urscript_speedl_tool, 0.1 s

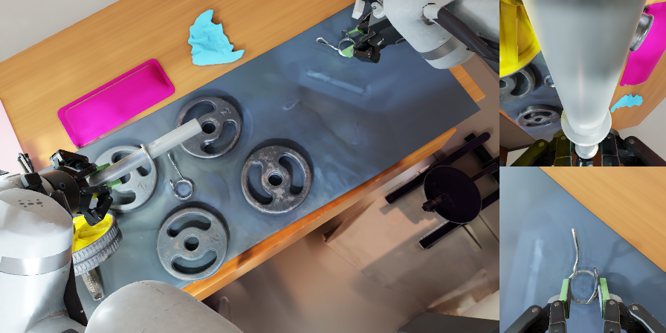R 225 965 541, -54 83 14, 25 0 97, 37. L -256 835 201, 34 84 42, -52 -20 83, 28. Camera 1005, 0 97 26, 100 0 0

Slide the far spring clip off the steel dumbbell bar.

speedl(in_tool([-0.016, 0.002, 0.020, 0.00, 0.00, 0.00]), a=5) # right
rq_move(255) # right
speedl(in_tool([0.000, 0.000, 0.000, 0.00, 0.00, 0.00]), a=5) # left
rq_move(255) # left
